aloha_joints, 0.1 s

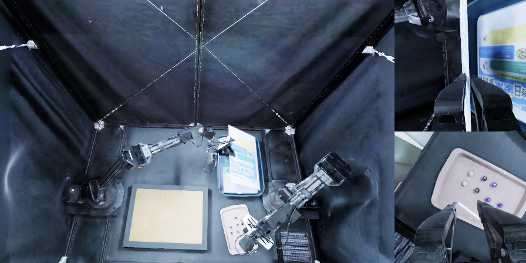R joints 40 -23 43 0 50 0, -185 -248 131, -20 24 -95, 77 64 0, 26. L joints 27 44 -46 -46 59 137, 172 -185 215, -34 -75 -57, 0 61 -80, 1. Camera -211 11 1238, 44 -2 -90, 2 -100 3
[0.474, 0.760, -0.806, -0.802, 1.033, 2.398, 0.01, 0.692, -0.395, 0.750, -0.005, 0.877, -0.008, 0.40]

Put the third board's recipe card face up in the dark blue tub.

[0.473, 0.756, -0.796, -0.804, 1.029, 2.399, 0.00, 0.692, -0.395, 0.750, -0.005, 0.877, -0.008, 0.40]
